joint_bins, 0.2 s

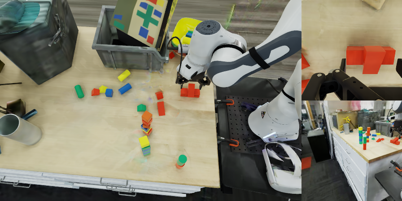R joints -13 -12 -4 -158 0 145 -108, 364 -107 58, -2 1 -100, -100 1 2, 82. Camera 508 364 824, 4 -45 -89, -100 -8 0

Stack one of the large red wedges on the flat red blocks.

125 135 134 139 125 112 155 237
